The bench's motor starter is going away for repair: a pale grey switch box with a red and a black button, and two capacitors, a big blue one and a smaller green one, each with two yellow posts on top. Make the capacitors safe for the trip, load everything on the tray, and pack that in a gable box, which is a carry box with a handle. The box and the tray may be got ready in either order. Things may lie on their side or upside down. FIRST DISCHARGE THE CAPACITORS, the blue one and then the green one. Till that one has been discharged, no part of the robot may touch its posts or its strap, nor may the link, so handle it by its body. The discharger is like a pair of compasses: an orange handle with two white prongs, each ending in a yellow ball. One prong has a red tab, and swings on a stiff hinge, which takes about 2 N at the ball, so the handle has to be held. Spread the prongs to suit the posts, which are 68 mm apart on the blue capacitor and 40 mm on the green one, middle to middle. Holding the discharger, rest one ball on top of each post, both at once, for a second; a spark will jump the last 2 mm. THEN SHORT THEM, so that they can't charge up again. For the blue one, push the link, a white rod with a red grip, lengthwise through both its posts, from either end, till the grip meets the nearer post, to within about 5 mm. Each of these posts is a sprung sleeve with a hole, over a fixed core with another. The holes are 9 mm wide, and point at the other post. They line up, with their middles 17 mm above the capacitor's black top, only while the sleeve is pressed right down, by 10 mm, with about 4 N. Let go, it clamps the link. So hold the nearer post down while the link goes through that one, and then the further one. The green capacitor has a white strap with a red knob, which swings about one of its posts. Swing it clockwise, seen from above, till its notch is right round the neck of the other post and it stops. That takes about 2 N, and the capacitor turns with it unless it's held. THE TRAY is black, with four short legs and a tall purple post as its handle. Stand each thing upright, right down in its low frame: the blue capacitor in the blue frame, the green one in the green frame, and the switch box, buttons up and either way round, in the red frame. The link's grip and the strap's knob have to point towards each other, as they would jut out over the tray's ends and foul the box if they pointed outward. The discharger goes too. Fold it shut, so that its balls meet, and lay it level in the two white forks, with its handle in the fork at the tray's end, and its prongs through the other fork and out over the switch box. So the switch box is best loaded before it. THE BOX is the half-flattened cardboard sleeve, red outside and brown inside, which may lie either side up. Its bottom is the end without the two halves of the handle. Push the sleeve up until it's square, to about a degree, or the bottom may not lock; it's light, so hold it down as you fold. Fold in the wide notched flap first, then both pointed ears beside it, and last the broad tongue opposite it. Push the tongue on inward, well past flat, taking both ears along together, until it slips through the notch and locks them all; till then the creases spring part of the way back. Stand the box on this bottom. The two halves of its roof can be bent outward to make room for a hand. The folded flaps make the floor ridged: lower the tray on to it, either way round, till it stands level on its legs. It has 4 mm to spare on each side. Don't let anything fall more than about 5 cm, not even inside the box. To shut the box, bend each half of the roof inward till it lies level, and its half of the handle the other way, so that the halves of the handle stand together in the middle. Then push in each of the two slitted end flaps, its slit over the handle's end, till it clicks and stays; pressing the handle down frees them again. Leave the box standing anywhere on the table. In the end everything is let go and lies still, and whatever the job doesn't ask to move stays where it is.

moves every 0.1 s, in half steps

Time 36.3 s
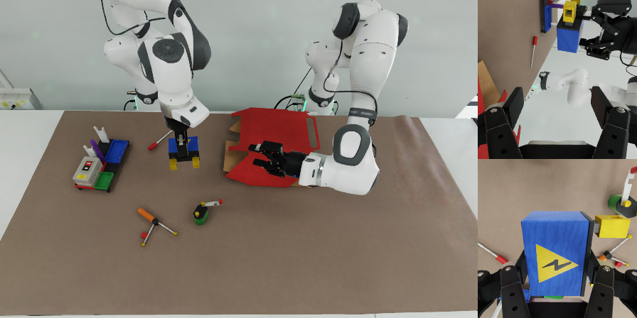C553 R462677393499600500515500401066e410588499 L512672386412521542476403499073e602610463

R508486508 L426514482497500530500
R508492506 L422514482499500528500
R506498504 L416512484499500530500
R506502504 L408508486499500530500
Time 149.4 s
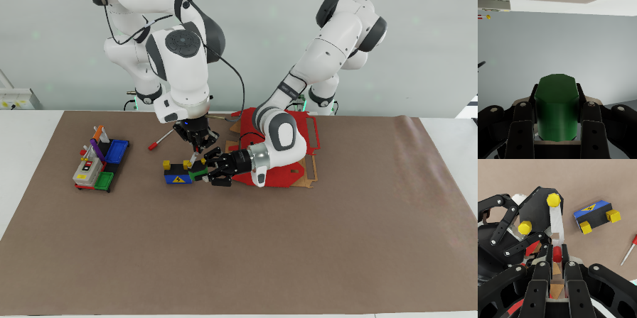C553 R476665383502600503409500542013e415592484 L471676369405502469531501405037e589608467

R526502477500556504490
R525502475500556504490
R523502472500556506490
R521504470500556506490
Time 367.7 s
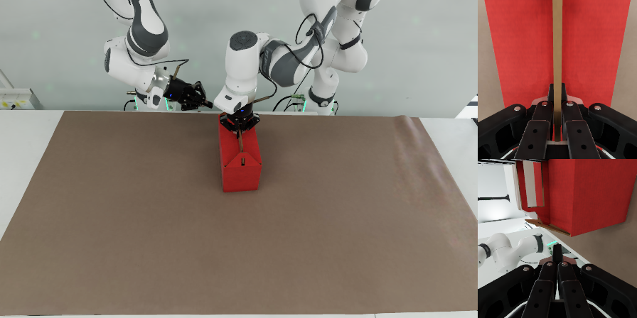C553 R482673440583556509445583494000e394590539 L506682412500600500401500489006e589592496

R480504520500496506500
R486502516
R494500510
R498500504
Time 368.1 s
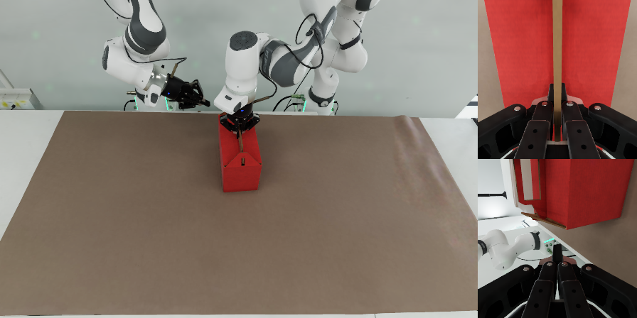C553 R480673442582557510444582492000e394591542 L506683412500600500401500489006e589592496

hold
hold
hold
L500498500500498502524
L500498500500498502524
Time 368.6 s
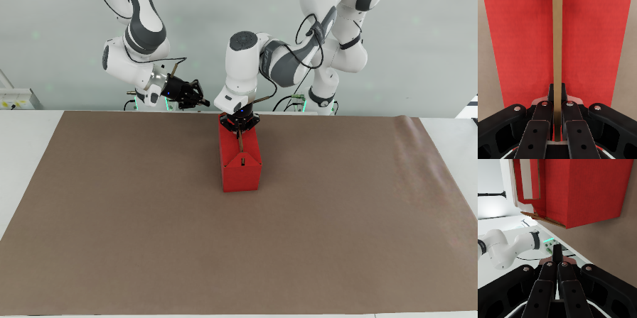C553 R479673442582557510444582492000e394591542 L506683412501600500401501489012e589592496

L500498500500498502523
L500498498500498502512
L498496498
L498494498
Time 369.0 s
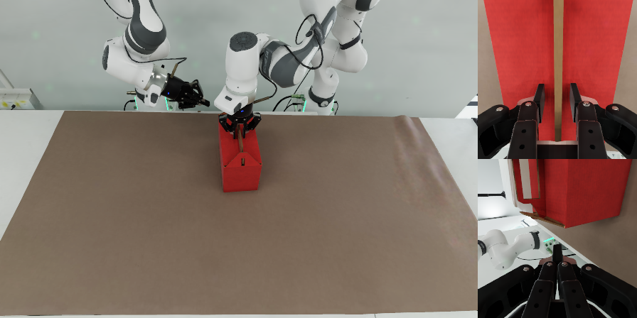C553 R479674443581557510443582493000e394591542 L506683412501600500401501488030e589592496

L498494498
L498494498
L498496498
L498496498
L500496496
R474488497 L500496496
R446476495 L500496496
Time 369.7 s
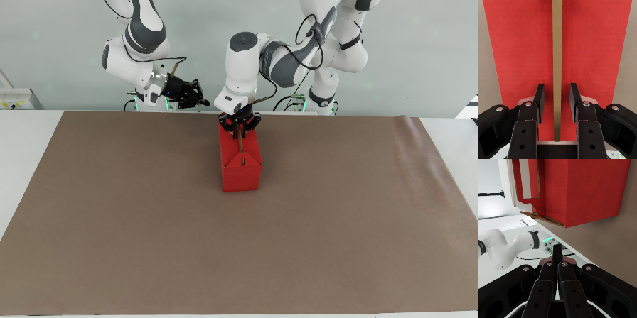C553 R478673442581558511442581493000e394591543 L506683412500600500401500488030e589592496

R424462490 L500496496
R414450490 L500466496
R412446492 L502436498
R414448494 L502410498
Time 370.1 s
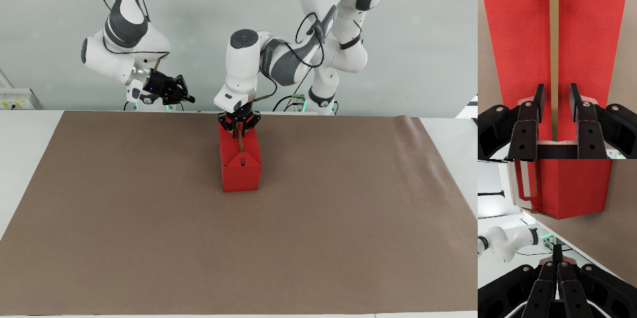C553 R465667441580558511442581493000e394593546 L505680412499600500401499488030e589592496

R416450494 L510392500
R418452494 L514388500
R418452492 L518392500
R444466493 L540408501
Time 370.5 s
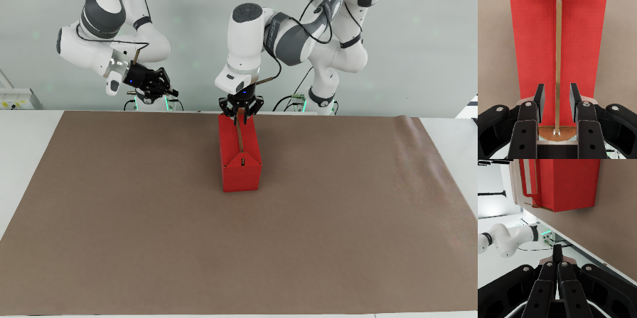C553 R453661440580558511442581493000e394594549 L506666413499600499401499487030e590591499

R472478495 L560422501
R494492498 L576434502
L588440506
L594444510
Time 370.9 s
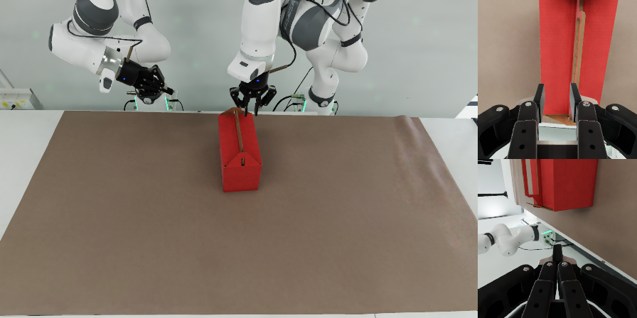C553 R449659439581558510442581494000e394594549 L515655412499600499401499486030e594589504

L592452514
L572468516
L564474515
L554480515502504498500
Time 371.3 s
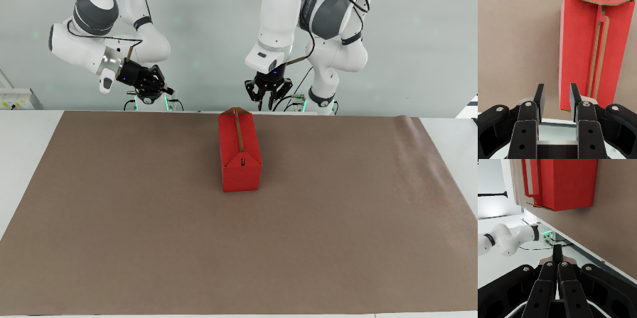C553 R449659439581558510442581493000e394594549 L525649413499600499401499486030e598588509

L552480513502506498500
L548482513502504498500
L542482511
L538486511
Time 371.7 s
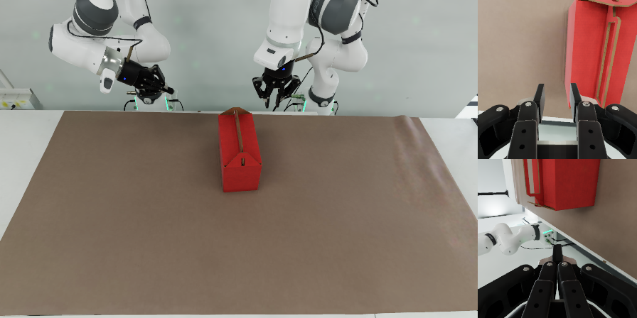C553 R450658440581557511443582493000e393594549 L530647414499600499401499486030e599587512

L534486511
L532488511502504498500
L532488511504506498500
L532488511504506498500
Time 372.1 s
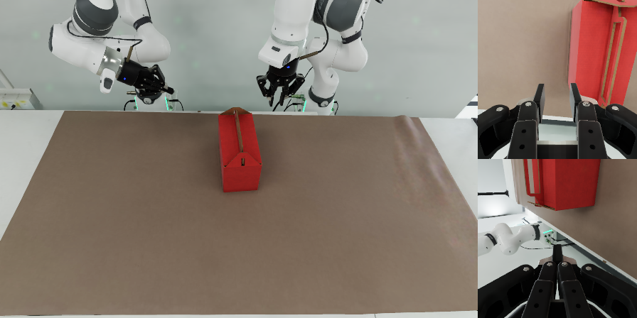C553 R450658440581557511443582493000e393594549 L533646414500600499401499486030e600587513

L526490509
L520492508
L516494508
L514494508
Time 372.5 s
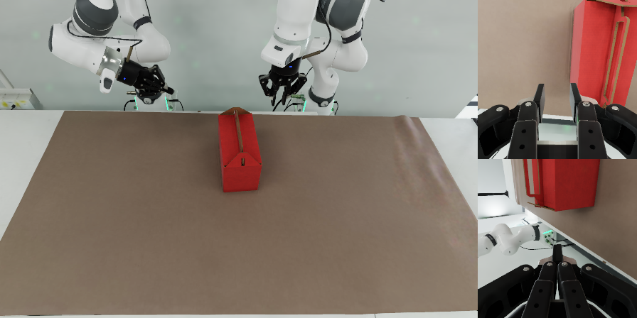C553 R450658439581557511443582493000e393594549 L534646414500600500401500487030e600587514

L514494508
L512494506
L510496506
L510496504
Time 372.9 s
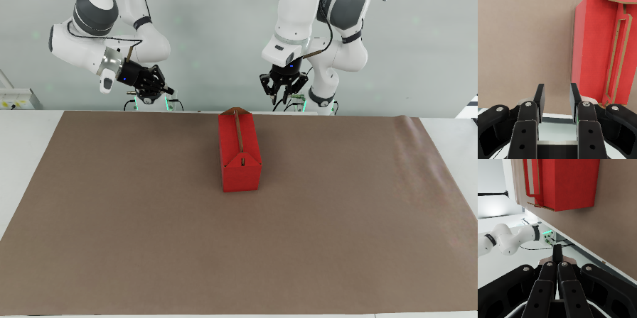C553 R450658439581557510443582493000e393594549 L535645415500600500401500488030e600587514

L508498504
L506498504
L506498504
L506498504
L506498502
L504498502
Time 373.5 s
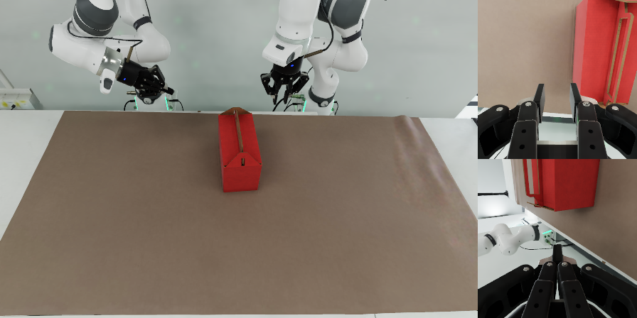C553 R450659439581557511443582493000e393594549 L535645415500600500401500488030e601587514

hold
hold
hold
R500498500500502500540 L502500500500500500540
R500498500500502500540 L502500500500500500540
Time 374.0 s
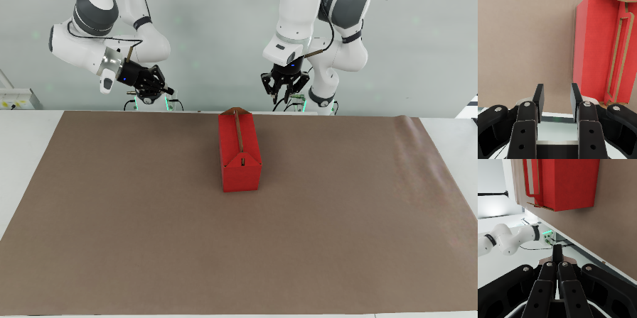C553 R450659439581557510443582493007e393594549 L535645415500600500401500488038e601587514

R500498500500502500540 L500500500500500500540
R500498502500500500540 L500500500500500500540
R500498502500500500540 L500500500500500500531
R500498502500500500540 L500500500500500500519
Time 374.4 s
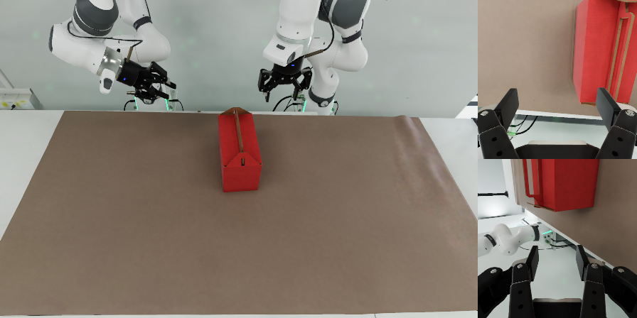C553 R450659439581557510443582493055e393594549 L535645415500600500401500488085e601587514

R500498502500500500539 L500500500500500500506
R500498502500500500527
R500498502500500500515
hold
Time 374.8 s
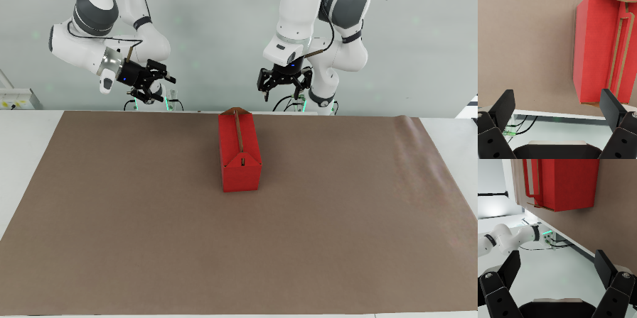C553 R450659439581557510443582493088e393594549 L535645415500600500401500488088e601587514

hold
hold
hold
hold
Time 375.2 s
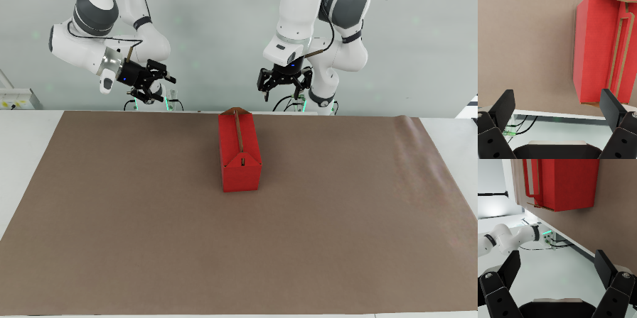C553 R450659439581557510443582493088e393594549 L536645415500600500401500488088e601587514

hold
hold
hold
hold
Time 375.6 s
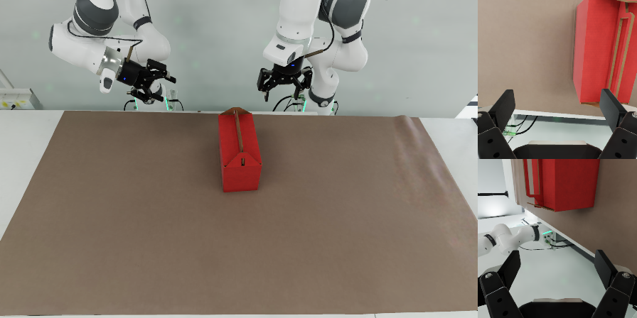C553 R450658439581558510443582493088e393595549 L536645415500600500401500488088e601587514

hold
hold
hold
hold
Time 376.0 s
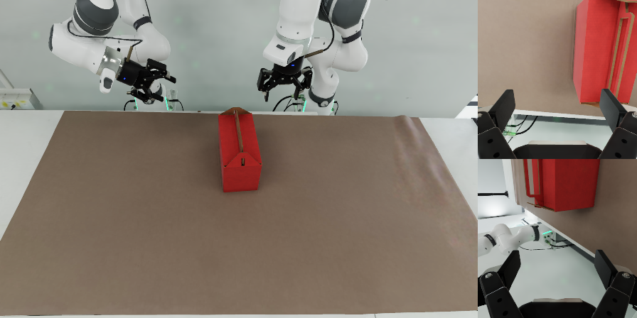C553 R450658439581558510443582492088e393595549 L536645415500600500401500488088e601587514

done
